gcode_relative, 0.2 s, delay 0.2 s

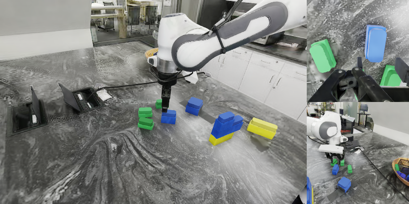R 629 67 83, -1 0 -100, -46 89 0, 56. Camera 375 574 499, 43 -70 -57, -84 -55 4

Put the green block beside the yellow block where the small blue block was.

G91 G1 X12.0 Y0.5 Z-6.5 A0.2 B0.0 C1.5 S55.8
